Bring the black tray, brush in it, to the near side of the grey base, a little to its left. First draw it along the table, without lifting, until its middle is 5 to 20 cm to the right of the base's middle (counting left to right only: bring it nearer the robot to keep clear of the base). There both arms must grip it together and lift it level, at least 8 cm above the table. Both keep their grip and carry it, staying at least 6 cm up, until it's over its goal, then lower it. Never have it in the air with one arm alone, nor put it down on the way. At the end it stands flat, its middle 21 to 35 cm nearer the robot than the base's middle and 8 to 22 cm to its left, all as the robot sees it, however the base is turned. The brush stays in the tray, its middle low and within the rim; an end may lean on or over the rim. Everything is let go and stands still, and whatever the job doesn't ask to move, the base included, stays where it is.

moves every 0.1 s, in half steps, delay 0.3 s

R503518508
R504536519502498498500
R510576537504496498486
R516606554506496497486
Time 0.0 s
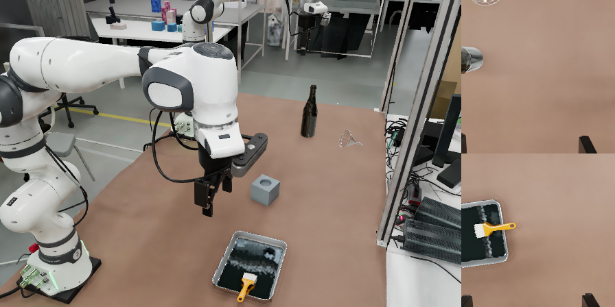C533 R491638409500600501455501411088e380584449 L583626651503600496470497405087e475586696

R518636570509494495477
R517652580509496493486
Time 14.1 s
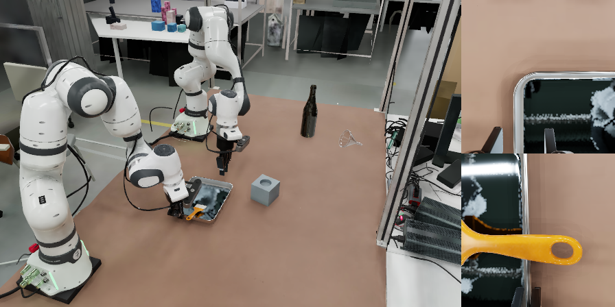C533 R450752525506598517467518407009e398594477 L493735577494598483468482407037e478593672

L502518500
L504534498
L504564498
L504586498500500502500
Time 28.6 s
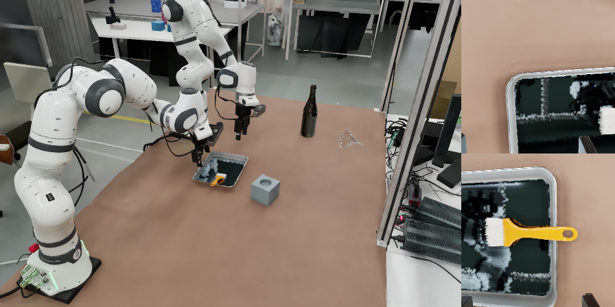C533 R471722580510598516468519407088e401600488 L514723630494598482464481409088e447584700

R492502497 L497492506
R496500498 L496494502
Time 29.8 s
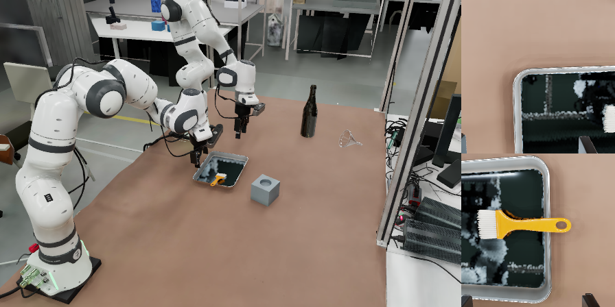C533 R469723580505598516467517407088e402600487 L513722632494598483466483407088e445584702

hold
hold
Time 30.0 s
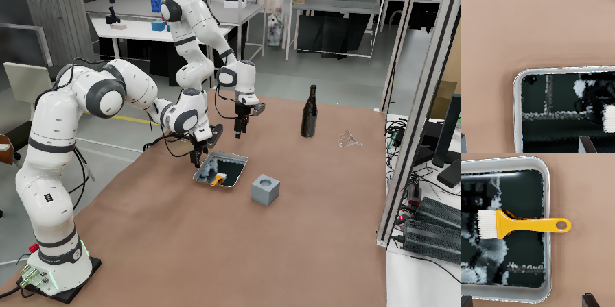C533 R469723580505598516467517407088e402600487 L513722632494598483466483407088e445584702

hold
hold
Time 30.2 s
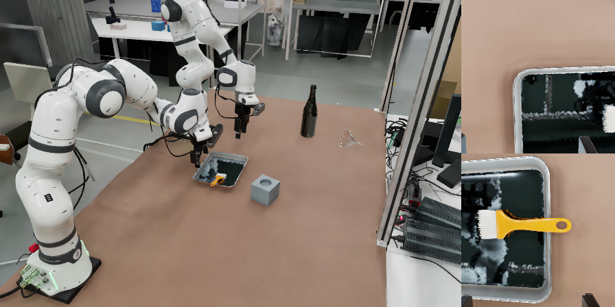C533 R469723580505598516467517407088e402600487 L513722632494598483466483407088e445584702

hold
hold
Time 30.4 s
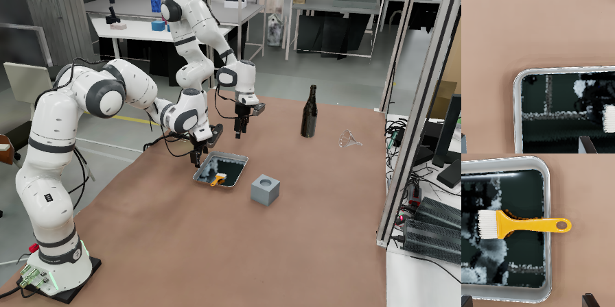C533 R469723580505598516467517407088e402600487 L513722632494598483466483407088e445584702

hold
hold
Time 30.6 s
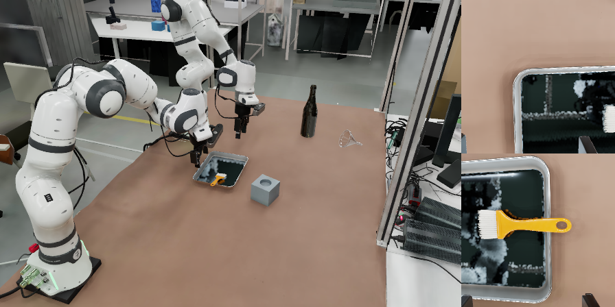C533 R469723580505598516467517407088e402600487 L513722632494598483466483407088e445584702

done
